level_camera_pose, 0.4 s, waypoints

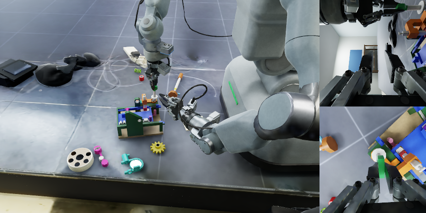R -27 715 962, 1 100 0, -53 0 -85, 11. L 5 646 806, -63 0 78, 0 100 0, 20. Camera 873, 0 65 76, 100 0 0
R493679491501600500447500415011 L501661451437500578500600500020

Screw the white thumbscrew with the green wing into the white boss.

R492679492500600501446501416000
